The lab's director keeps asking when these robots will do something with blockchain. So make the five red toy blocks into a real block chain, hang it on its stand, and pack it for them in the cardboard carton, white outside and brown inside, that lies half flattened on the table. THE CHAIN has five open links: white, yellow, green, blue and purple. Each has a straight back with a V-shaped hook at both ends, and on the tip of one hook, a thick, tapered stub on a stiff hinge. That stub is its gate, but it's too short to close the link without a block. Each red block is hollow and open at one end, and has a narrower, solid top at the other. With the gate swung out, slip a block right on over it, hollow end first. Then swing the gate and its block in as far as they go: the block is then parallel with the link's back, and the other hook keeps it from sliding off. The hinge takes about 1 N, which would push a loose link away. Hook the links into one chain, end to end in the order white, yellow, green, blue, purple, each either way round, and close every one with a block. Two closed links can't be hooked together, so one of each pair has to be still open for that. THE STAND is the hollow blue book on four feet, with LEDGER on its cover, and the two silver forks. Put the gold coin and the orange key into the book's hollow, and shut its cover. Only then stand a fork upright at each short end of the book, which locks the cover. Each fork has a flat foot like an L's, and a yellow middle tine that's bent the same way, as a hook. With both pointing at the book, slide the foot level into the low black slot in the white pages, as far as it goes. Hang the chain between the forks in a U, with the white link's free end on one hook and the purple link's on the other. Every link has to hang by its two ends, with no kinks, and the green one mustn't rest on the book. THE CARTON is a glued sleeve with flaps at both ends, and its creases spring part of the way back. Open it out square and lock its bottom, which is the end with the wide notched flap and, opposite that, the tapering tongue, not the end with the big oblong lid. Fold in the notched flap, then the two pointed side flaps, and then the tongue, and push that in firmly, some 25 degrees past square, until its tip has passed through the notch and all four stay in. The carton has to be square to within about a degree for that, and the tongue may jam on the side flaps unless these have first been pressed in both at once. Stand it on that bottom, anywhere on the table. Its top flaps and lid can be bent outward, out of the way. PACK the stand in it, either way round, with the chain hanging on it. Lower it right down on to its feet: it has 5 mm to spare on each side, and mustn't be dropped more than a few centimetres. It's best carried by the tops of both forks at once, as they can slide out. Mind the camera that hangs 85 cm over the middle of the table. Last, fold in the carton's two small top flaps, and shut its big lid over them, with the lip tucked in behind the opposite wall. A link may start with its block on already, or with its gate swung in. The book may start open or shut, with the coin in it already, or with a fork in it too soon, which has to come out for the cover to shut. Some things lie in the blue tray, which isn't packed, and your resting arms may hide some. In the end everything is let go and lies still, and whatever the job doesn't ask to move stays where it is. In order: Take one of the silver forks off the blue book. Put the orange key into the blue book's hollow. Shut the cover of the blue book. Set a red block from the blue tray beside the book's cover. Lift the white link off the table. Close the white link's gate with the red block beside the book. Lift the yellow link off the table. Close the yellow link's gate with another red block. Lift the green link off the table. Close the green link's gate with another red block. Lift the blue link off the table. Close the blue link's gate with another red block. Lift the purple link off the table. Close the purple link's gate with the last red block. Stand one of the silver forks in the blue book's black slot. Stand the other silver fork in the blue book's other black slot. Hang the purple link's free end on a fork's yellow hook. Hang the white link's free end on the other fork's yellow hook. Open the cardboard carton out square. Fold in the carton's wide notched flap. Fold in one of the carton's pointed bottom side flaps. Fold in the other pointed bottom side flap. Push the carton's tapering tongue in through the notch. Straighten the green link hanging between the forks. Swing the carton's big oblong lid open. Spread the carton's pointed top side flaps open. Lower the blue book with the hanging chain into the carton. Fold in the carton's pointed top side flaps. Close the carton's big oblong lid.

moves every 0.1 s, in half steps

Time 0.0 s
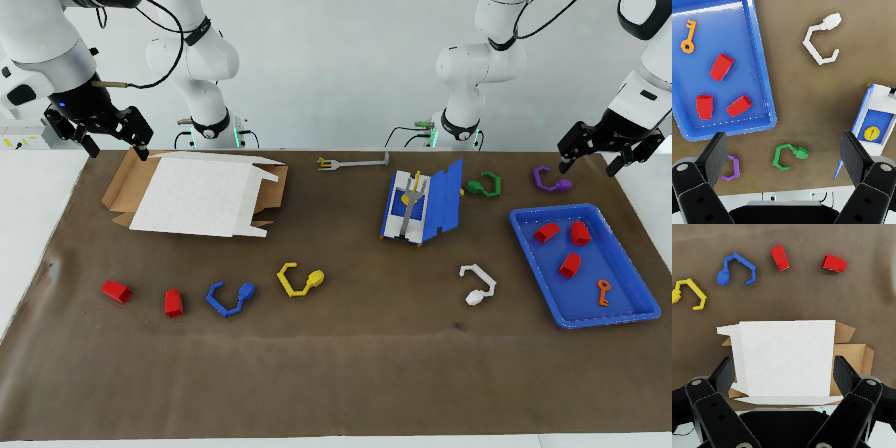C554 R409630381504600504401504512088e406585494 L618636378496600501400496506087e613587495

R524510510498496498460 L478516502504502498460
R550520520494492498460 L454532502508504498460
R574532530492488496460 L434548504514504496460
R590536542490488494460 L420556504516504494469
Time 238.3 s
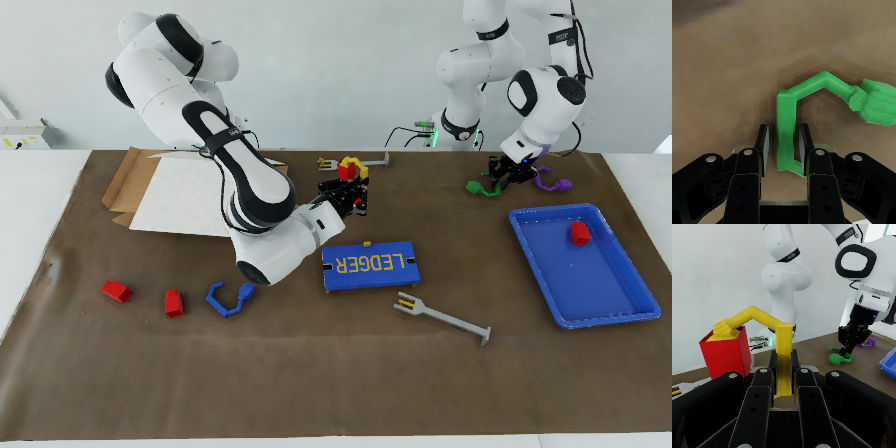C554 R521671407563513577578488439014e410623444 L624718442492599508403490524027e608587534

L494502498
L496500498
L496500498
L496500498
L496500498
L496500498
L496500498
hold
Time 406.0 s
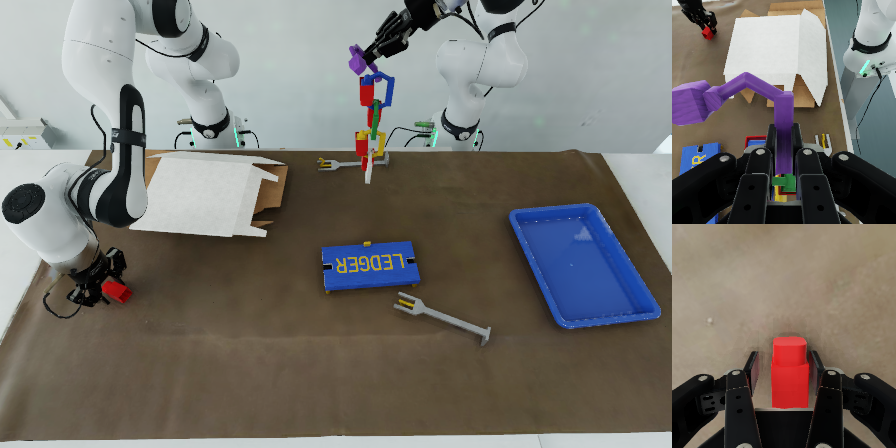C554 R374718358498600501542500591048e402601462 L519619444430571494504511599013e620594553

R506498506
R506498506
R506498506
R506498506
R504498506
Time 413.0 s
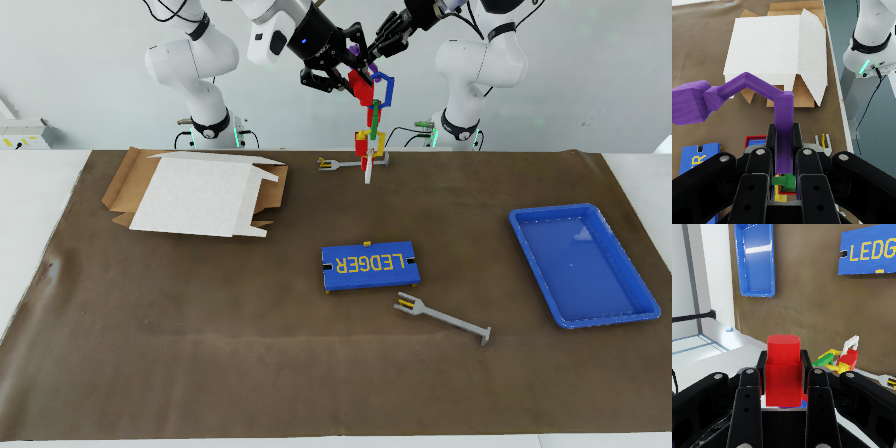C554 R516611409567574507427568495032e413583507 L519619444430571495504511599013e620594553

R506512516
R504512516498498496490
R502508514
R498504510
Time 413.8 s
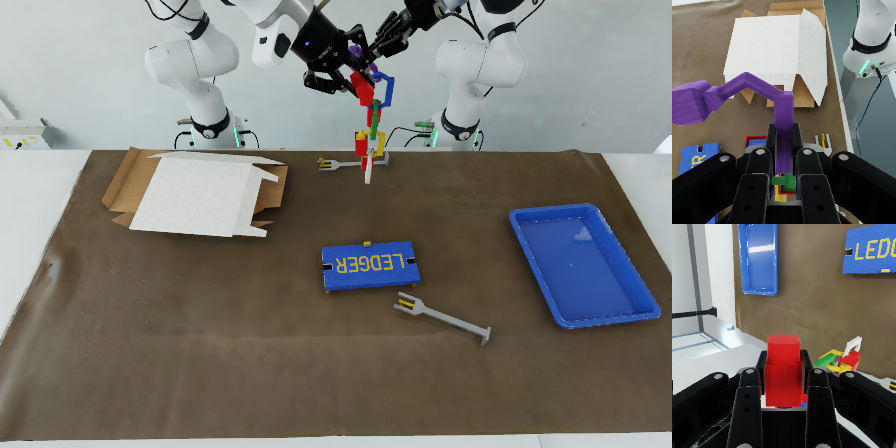C554 R517613411569573506428569493032e412583509 L519619444430571495504511599013e620594553

hold
hold
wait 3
R496500500
hold
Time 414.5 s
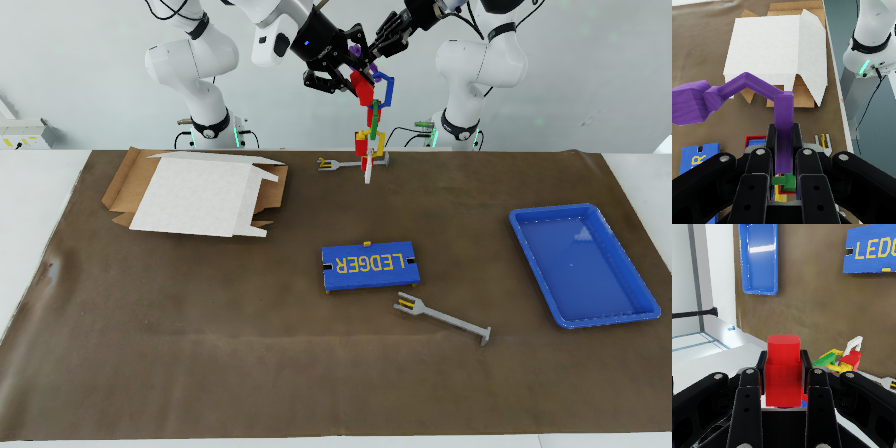C554 R517613411569572506428569493032e412583509 L519619444430571495504511599013e620594553

hold
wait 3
R498500508498502502490
R496500516498504502490
R496500518498504502490
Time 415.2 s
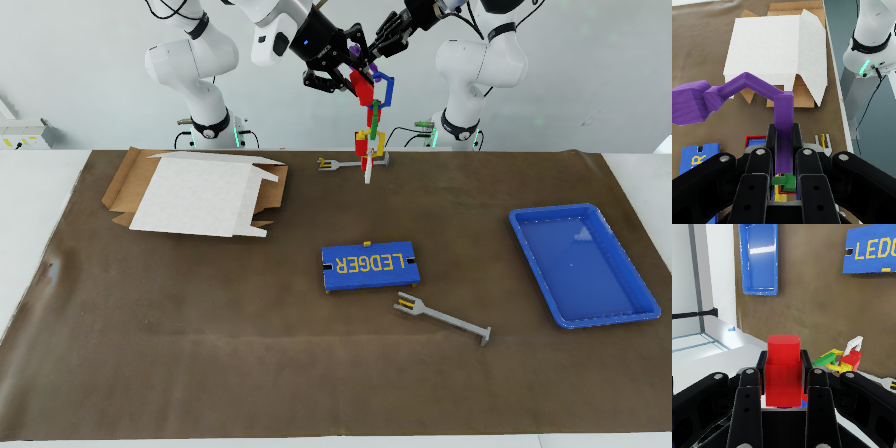C554 R517613412569572506428569493032e411583510 L519619444430571495504511599013e620594553

R494500520498504504490
R496500520498506504490
R496502516500506504490
R498504518
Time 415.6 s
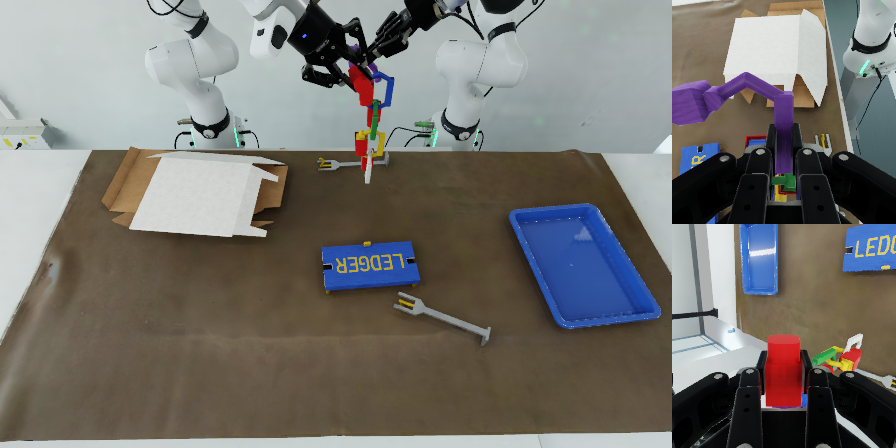C554 R516613414569572504428569493032e410583513 L519619444430571495504511599013e620594553

R498504518
R498504514
R500502510
R500502504
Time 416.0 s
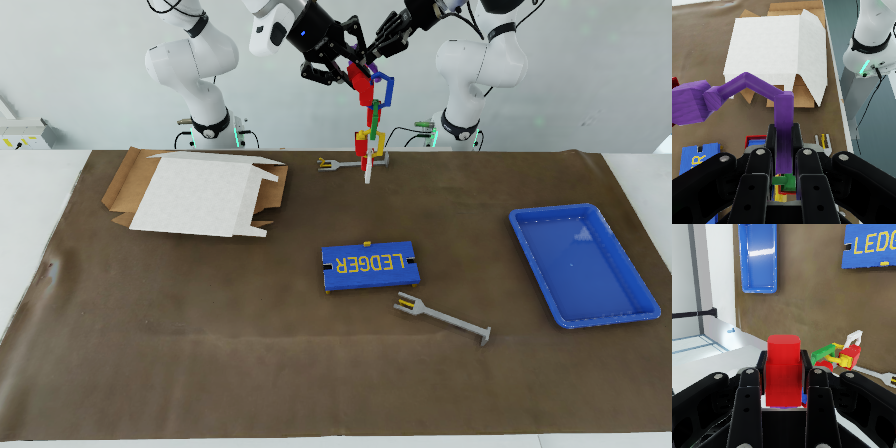C554 R516613416569572504428569493032e409583515 L519619444430571495504511599013e620594553

hold
R502502502
R502502502
hold
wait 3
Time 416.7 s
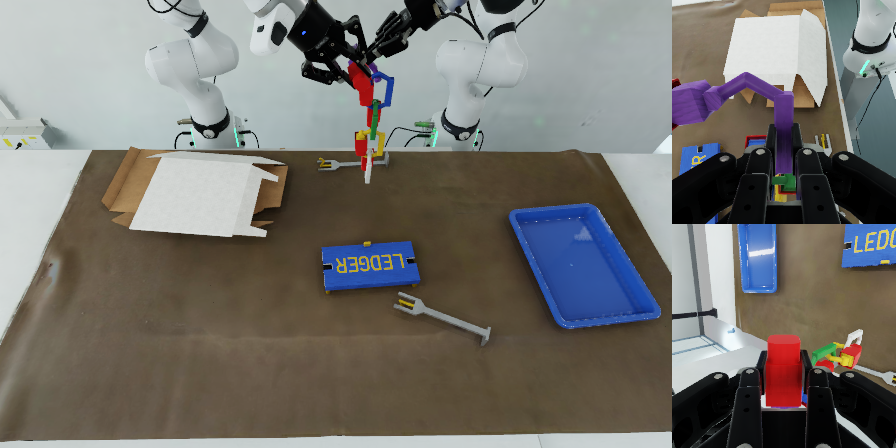C554 R516613417569573504428569494032e409583515 L519619444430571495504511599013e620594553

hold
R498502496
R498502496
R498502496
R498502496
R496502498
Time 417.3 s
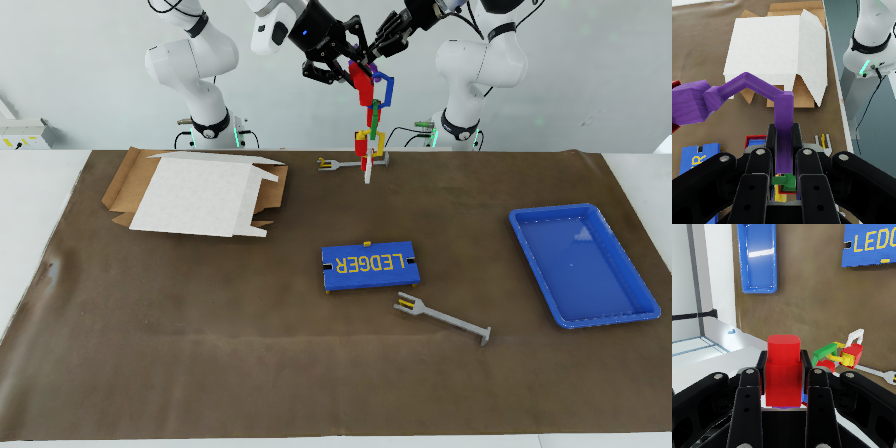C554 R517613417569573504428569495032e409583516 L519619444429571495504511599013e620594553

R496502498
R494502500
R494502504
R494502508
R492502514
R492502518
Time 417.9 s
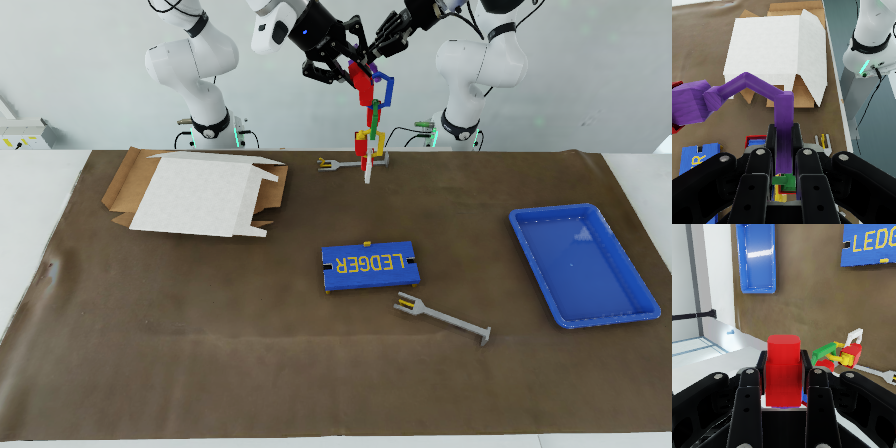C554 R516613418568573503427568495032e409583516 L519619444430571495504511599013e620594553

R492502524
R494502530
R494502530
R494502528
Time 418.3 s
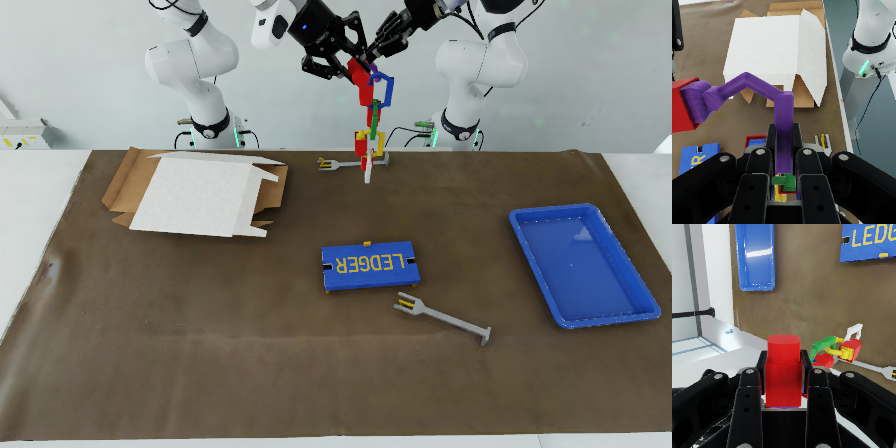C554 R516613421568573503427568494032e408583519 L519619444430571495504511599013e620594553

R496502522
R496502520
R496502518
R496502516
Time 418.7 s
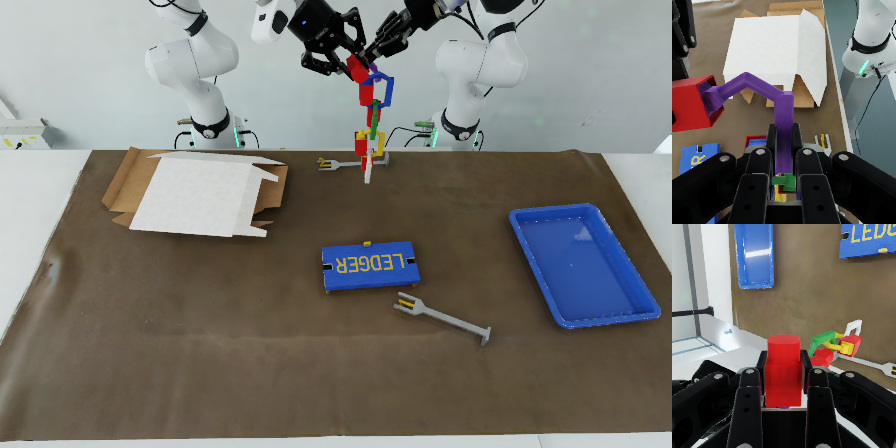C554 R516613424567574503426567494032e408583522 L519619444430571495504511599013e620594553

R496500514
R496500514
R498500514
R498500512
R498500512
R498500512
R498500512
R498500512
R498500512
R498500512
R498500512
R498500512
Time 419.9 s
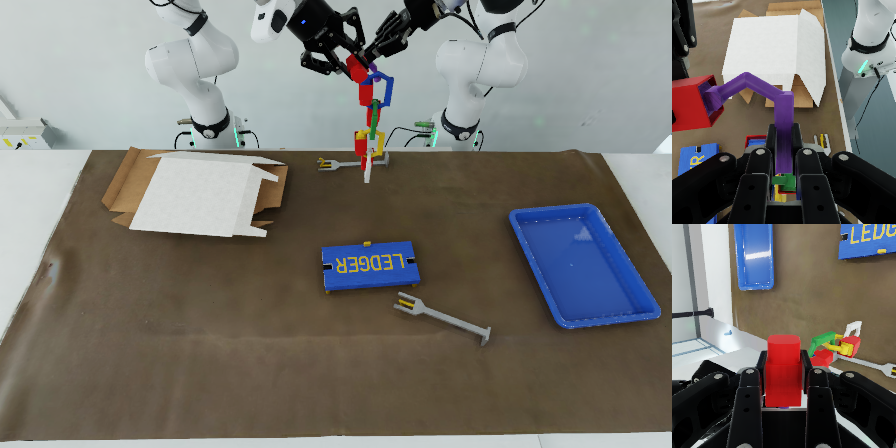C554 R515613424567574502426567494032e407583523 L519620445430571495504511599013e621594553

R498500512
R500502510506492498490 L504500494492506500490
R502502508512488500490 L506504490486512500490
R504504508518480500490 L510506484478520498490
R510504504524474500490 L512506480472524498490
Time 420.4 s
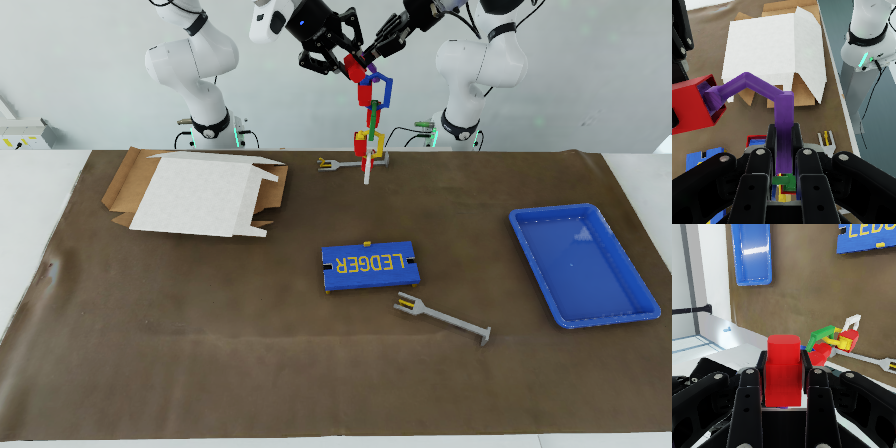C554 R514614425567574506426567495032e407583521 L518620445430571496512517598013e621594552

R516504500530468498490 L516508472468528498490
R520506494532464498490 L522508464466530498490
R524508492534462498490 L522510458464530498490
R522508490532460498490 L522510456462530498490
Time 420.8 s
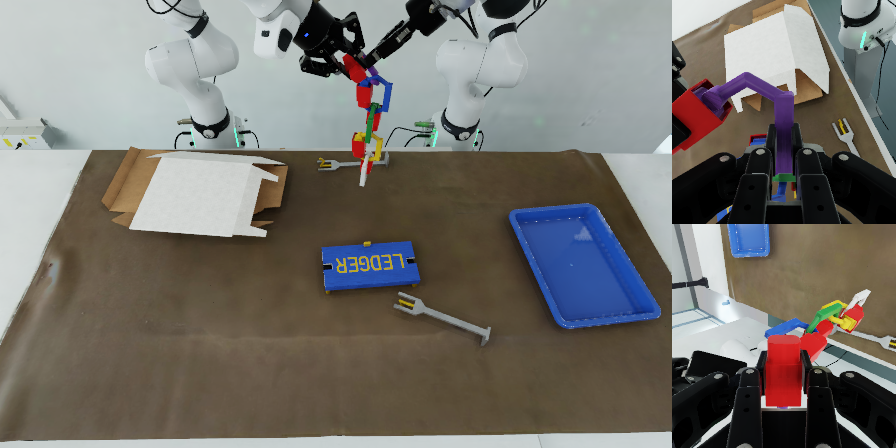C554 R515615427564573524426567496032e410583512 L520622443429571497528532590013e622593551

R522506492532460498490 L520508456460530498490
R520506494532460498490 L518506456460530498490
R518504494532462498490 L518504456460530498490
R518504494530464496490 L516504458462528498490
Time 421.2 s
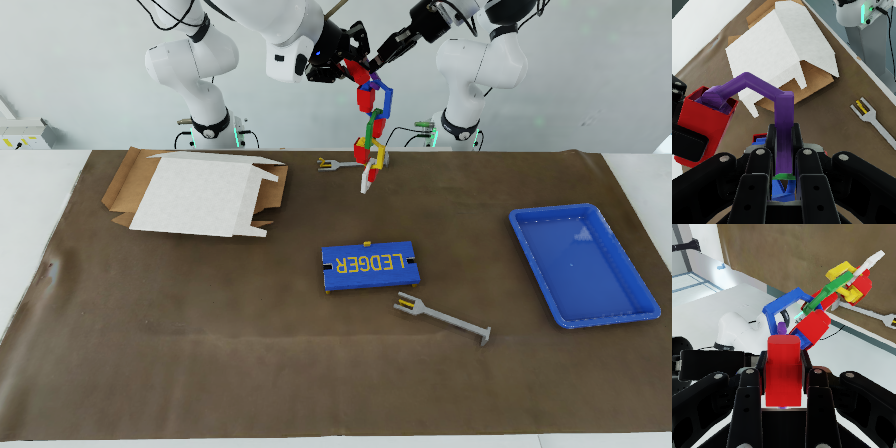C554 R516616428559568543426567495032e415585499 L521623440429570496543548577013e624592548

R514504492524470496490 L512502464472520498490
R512502492522472496490 L510502464474518496490
R510502494522472496490 L508500466472520496490
R508500494518476496490 L508498468476518496490
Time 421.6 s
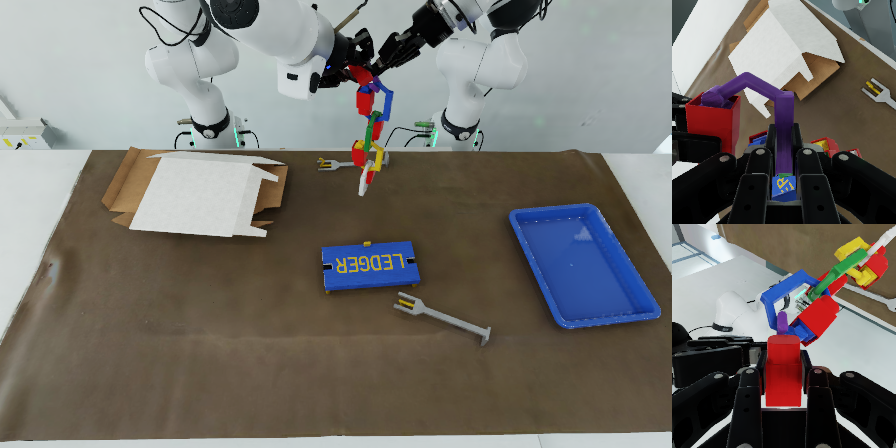C554 R517617428553564556426567495032e419588490 L522623437428570495551557564013e625592546

R508500492520476496490 L508498468478516496490
R508502492520476496490 L508500468478518496490
R508500492516480496490 L508500472482512496490
R508500490512486496490 L506498474488506498490
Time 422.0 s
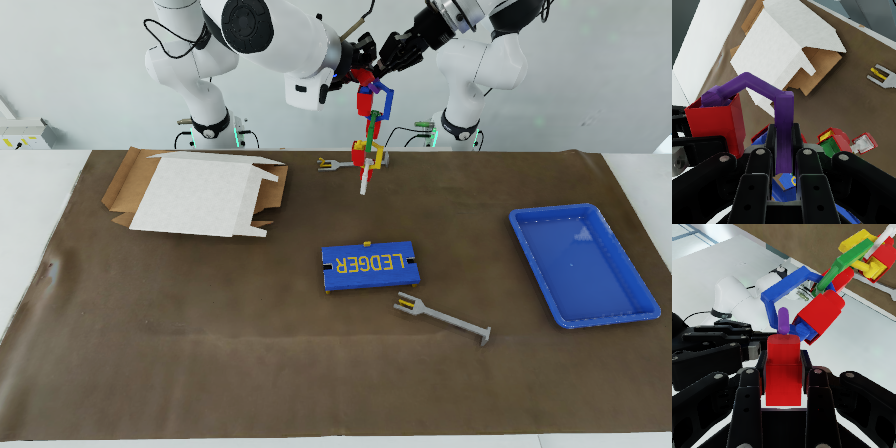C554 R518617428550560563427568494032e421590484 L522623435428570495556561556013e625591544

R506500492508488498490 L504498478492504498490
R504500496508490498490 L502496482492502498490
R504500498508490498490 L502496484494502496490
R504502498508492498490 L502498486494502496490
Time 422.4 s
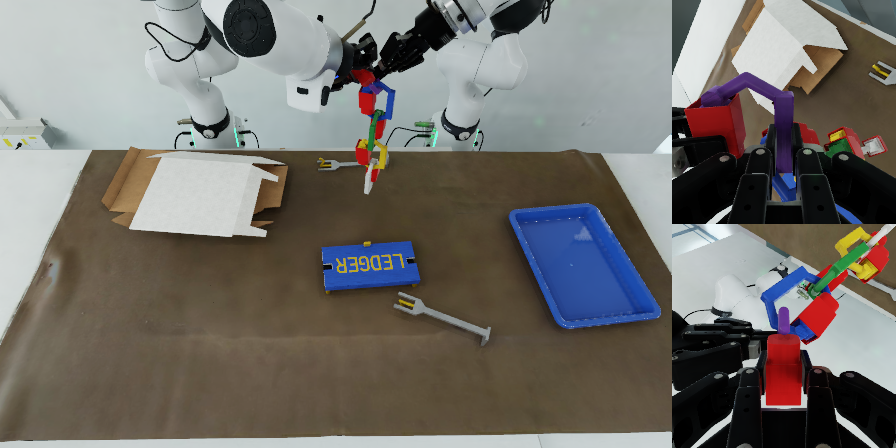C554 R518616428549559563427568493032e422591482 L523623434428569495556562555013e625591544

R504502498508492498490 L502498486494502496490
R504504498508492498490 L502500486494502496490
R504504498508492498490 L502500486494502496490
R504504498508492498490 L502500486494502496490
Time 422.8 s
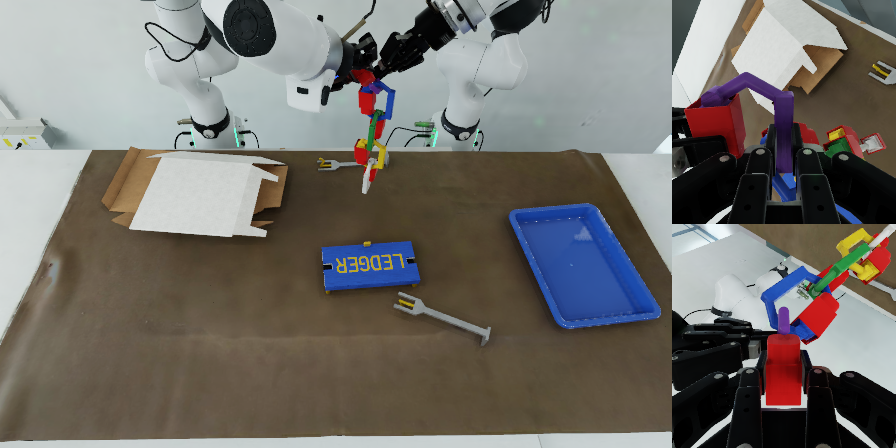C554 R518616428549559563427568493032e422591482 L523623434428569495556562555013e625591544

R504504498508492498490 L502498486494502496490
R504504498508492498490 L502498486494502496490
R504502496506492498490 L502498486
R504502496504494498490 L500498486
